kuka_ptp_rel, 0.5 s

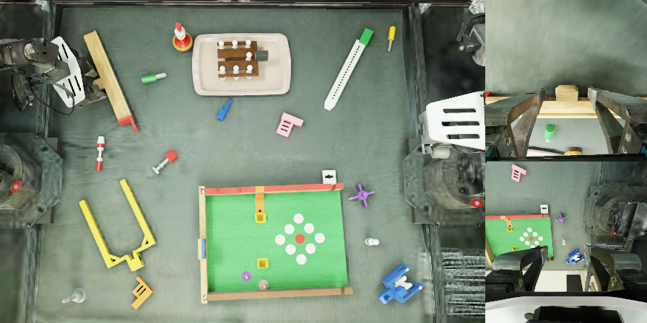R joints -2 -30 8 1 113 88, 1 -294 340, -1 -1 -100, 1 -100 1, 50. L joints 63 -5 56 -23 28 -123, 219 310 14, 9 -25 -96, 91 42 -3, 51. Camera -116 -4 858, 18 -2 -98, 0 -100 2

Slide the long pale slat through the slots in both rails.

R: GRIP(50.8)
L: PTP_REL {A1 -0.05, A2 0.03, A3 -0.06, A4 0.03, A5 0.01, A6 -0.09}
